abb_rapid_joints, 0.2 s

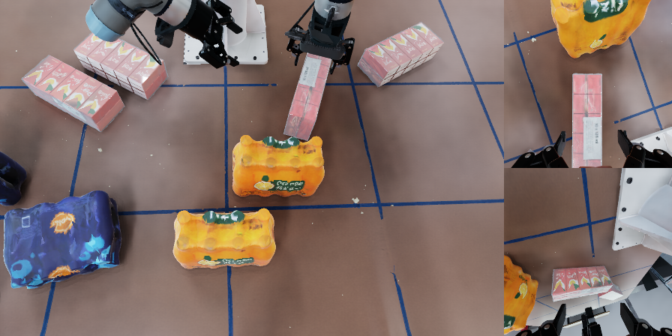R joints 18 -64 107 -45 112 -166, 253 29 199, -6 71 -70, -96 14 23, 87. L joints -24 -108 -127 -79 -107 -54, 288 219 165, 0 0 -100, -33 -94 0, 88. Camera 852 -4 791, -42 7 -90, 6 100 5
T_ROB_R: MoveAbsJ [18.4,-63.7,107.2,-44.7,112.0,-165.7], vmax, fine, tool0;
T_ROB_R: g_MoveTo 87.0;
T_ROB_L: MoveAbsJ [-24.3,-107.7,-126.9,-79.1,-107.0,-54.3], vmax, fine, tool0;
T_ROB_L: g_MoveTo 87.6;

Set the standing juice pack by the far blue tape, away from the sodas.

T_ROB_R: MoveAbsJ [18.4,-63.7,107.1,-44.7,112.0,-165.7], vmax, fine, tool0;
T_ROB_R: g_MoveTo 87.4;
T_ROB_L: MoveAbsJ [-21.9,-104.3,-123.0,-86.9,-105.2,-54.7], vmax, fine, tool0;
